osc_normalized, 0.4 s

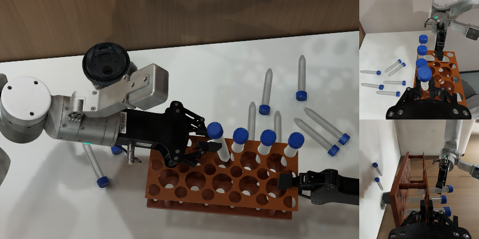R 438 -141 222, 24 97 0, -1 0 100, 4. L 497 -36 266, -9 -93 -34, -100 10 1, 13. Camera 208 35 970, 42 -4 -91, -10 -100 0

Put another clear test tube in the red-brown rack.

[-0.003, 0.002, 0.002, 0.003, -0.001, 0.005, 1.00, 0.000, 0.000, -0.077, 0.000, 0.000, 0.000, 1.00]
